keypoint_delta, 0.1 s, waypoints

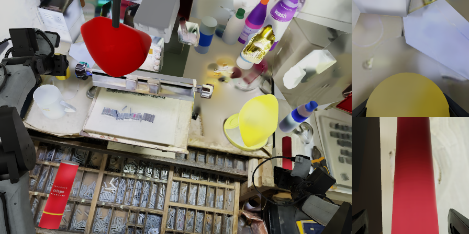R 539 829 250, 19 72 67, 98 -6 -21, 75. L -327 666 557, 4 69 72, 100 1 -6, 57. Camera 732, 12 87 48, 99 -13 0

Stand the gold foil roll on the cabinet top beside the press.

R501499501511498500495497502 L501500496527501497476504499
